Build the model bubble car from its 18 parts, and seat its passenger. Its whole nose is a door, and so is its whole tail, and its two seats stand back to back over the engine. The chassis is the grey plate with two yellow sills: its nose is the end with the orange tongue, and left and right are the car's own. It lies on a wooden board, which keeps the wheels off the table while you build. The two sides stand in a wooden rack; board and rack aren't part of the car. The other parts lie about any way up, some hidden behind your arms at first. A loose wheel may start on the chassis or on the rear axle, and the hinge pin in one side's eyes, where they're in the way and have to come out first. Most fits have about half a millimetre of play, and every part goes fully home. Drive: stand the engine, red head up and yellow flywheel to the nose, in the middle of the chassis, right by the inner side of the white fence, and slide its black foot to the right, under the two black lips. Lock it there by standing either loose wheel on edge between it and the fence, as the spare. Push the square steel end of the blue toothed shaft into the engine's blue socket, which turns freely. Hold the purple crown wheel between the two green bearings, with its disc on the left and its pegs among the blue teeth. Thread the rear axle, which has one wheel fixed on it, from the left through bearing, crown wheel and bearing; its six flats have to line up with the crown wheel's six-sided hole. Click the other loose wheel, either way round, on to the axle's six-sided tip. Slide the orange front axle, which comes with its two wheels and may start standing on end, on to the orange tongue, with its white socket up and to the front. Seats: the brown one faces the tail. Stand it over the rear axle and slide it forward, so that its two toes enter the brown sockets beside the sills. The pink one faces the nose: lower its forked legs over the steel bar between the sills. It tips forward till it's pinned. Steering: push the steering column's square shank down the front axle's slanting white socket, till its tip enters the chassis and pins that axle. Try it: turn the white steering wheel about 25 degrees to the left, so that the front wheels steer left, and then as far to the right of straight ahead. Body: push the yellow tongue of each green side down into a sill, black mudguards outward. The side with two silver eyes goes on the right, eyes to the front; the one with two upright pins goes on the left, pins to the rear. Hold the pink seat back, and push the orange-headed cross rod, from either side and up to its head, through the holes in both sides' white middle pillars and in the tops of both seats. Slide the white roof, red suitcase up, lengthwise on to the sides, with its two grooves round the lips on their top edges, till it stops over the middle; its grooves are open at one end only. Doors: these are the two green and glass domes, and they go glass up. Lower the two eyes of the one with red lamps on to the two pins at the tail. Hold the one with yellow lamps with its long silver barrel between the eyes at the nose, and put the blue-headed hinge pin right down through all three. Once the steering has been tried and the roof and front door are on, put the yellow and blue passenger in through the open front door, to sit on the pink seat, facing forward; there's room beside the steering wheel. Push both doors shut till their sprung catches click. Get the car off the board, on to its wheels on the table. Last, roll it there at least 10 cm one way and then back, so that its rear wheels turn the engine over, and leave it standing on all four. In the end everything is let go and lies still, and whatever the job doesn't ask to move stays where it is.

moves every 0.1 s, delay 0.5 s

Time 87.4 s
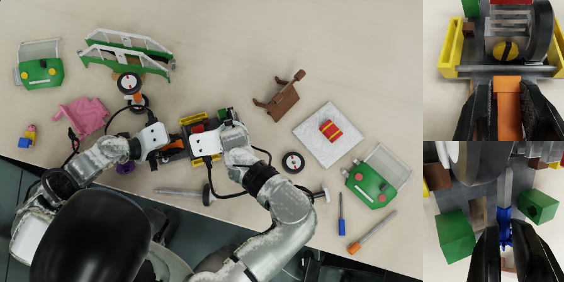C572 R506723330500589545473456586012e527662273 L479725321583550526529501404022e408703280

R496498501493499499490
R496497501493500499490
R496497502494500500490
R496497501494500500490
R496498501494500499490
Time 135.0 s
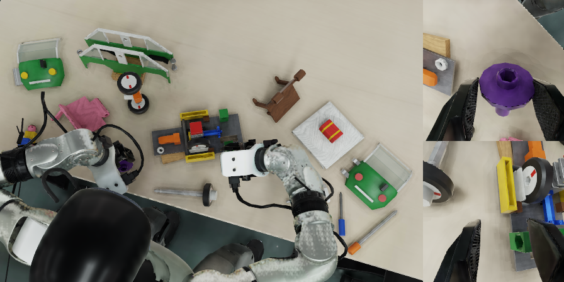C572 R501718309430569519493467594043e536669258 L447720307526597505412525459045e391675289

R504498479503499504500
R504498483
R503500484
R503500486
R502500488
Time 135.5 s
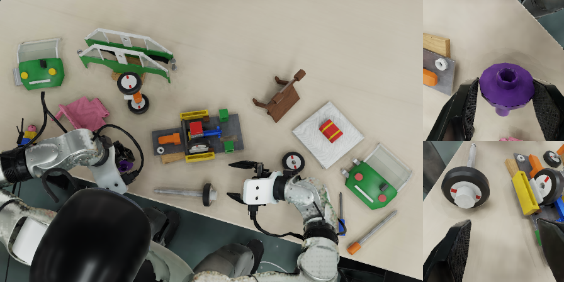C572 R504718298416548525505461592059e537676249 L447720307526597505412525459045e391675289

R502501489
R502501489
R502501489
R502502490
R501501493
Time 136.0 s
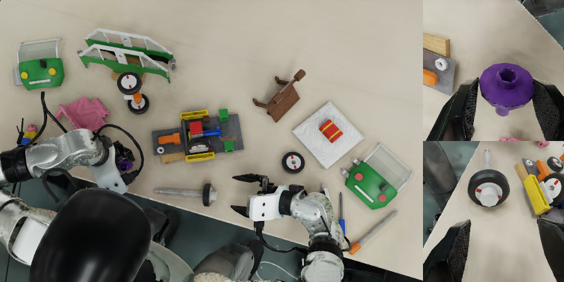C572 R506718292415546526505459591060e538676244 L447720307526597505412525459045e391675289

R500501495
R501501496
R501501496
R501501497
R500501497
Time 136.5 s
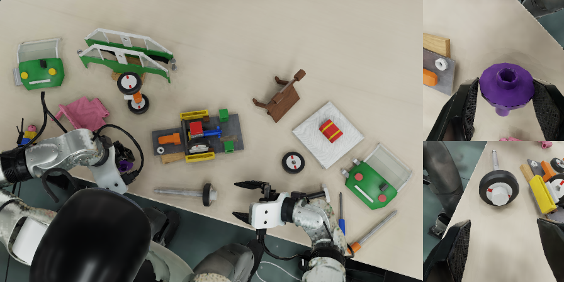C572 R507718289415545526505458591060e539676242 L447720307526597505412525459045e391675289

R500500498
hold
hold
hold
hold
R490503505493499503516
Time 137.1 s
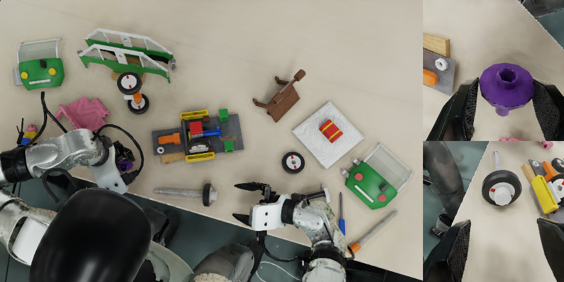C572 R507719288415546526505459591060e539676242 L447720307526597505412525459045e391675289

R480506509486498506516
R482506508488498505508
R484507504490499503500
R485507504493499502500
R484506504495498502500
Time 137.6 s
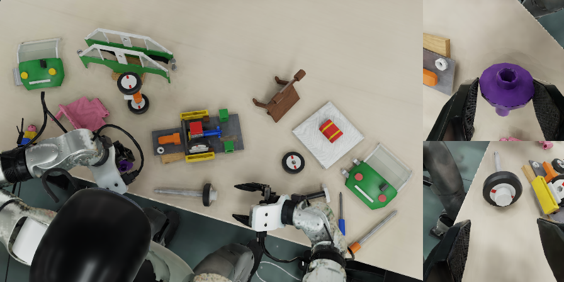C572 R507719288414545525505459591063e538676242 L447720307526597505412525459045e391675289

R486507503497499501500
R488506501
R489506500
R492504500
R492504500
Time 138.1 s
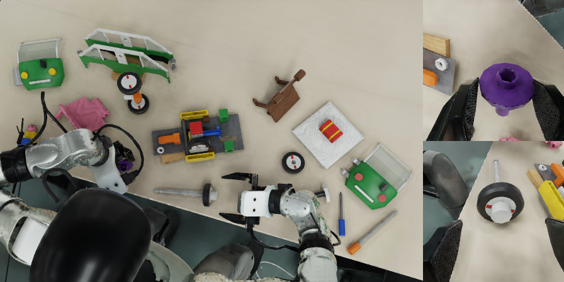C572 R499721291411543517506473596075e537678246 L447720307526597505412525459045e391675289

R491504500
R490504501
R490505501
R493503500500498500460
R496502499500498499460
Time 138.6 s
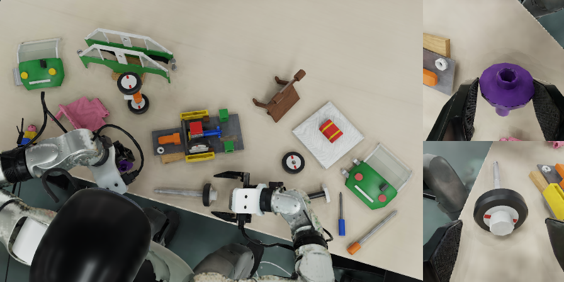C572 R496723292411542517507475597075e537679247 L447720307526597505412525459045e391675289

R497501499500498499460
R497501499500498499460
R498501499500499500460
R498501499500499500460
hold
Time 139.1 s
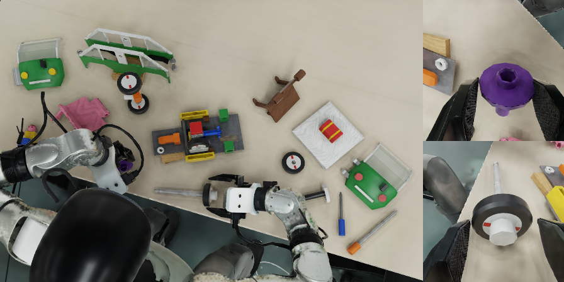C572 R493724292411542517507475597052e536680248 L447720307526597505412525459045e391675289

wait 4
R500493500
R500486500
R500480500
R499478502
R499484503
R499491503
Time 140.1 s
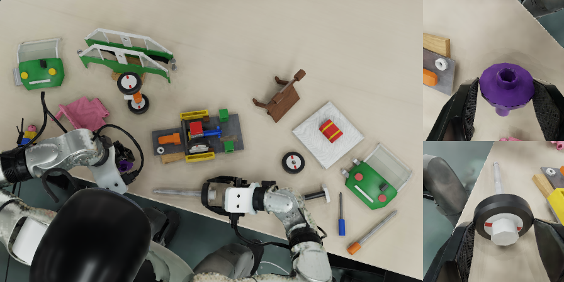C572 R492724292411543516505475597052e536680248 L447720307526597505412525459045e391675289

R500495503
R501496503
R501496503
R501496503
R501496503
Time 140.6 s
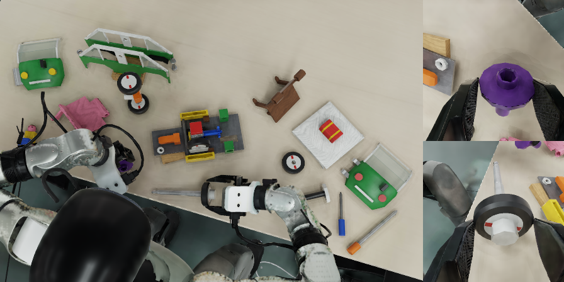C572 R492719291411544515504476597052e538676247 L447720307526597505412525459045e391675289

R501497503
R500498502
hold
hold
hold
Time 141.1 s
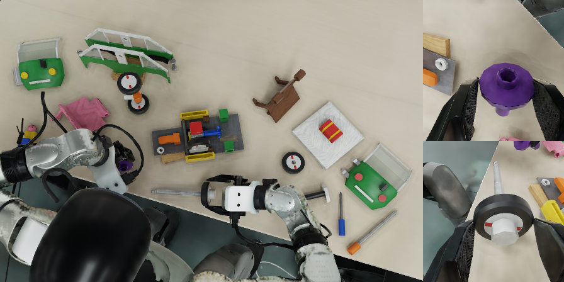C572 R492718291411543515505476597052e538675247 L447720307526597505412525459045e391675289

R503501499498506503490
R505501497497513506490
R507502494495518508490
R506501494495518509490
R506501493495518510490
R507501492496518510490
R508502490495518509490
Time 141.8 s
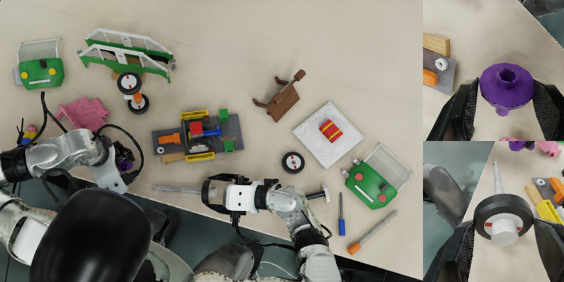C572 R493718292411541519510476597052e538675246 L447720307526597505412525459045e391675289

R508502490495518509490
R508503489495518510490
R508503488495518510490
R508503488495518510490
R508502488495518509490
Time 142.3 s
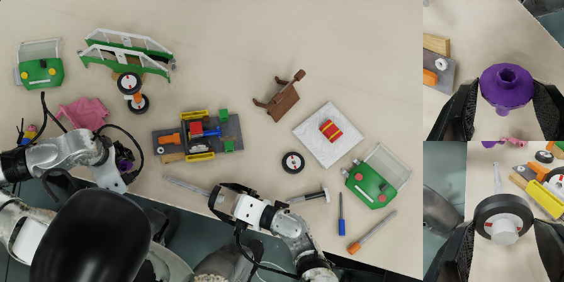C572 R497719289416533543540486590052e539674237 L447720307526597505412525459045e391675289

R508503487495518510490
R509503487495518510490
R509504487494518510490
R508504488494518510490
R508504488494518509490e495502484
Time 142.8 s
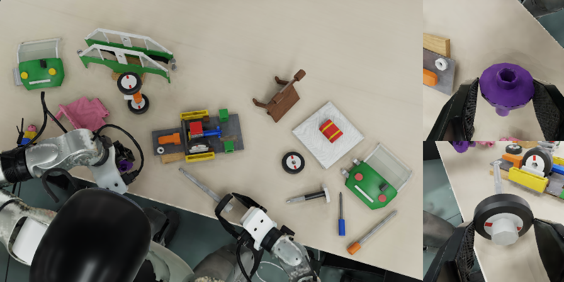C572 R502720286428526564566499575052e539673230 L447720307526597505412525459045e391675289

R507505489494518510490e495502484
R507503493495518510490
R506502496495518509490
R505503496495518510490
R503504498495518510490
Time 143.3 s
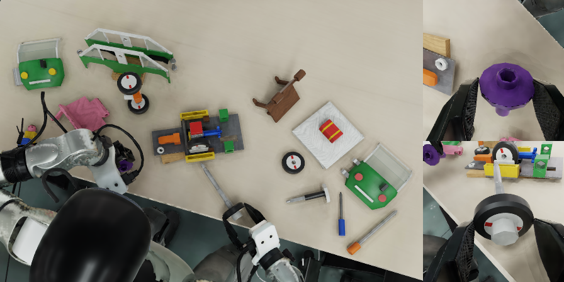C572 R507721282446523581584514552052e537673225 L447720307526597505412525459045e391675289

R500504500496513508490
R496503501496507505490
R495504502496503504490
R494504502497502503490
R495504502497502503490
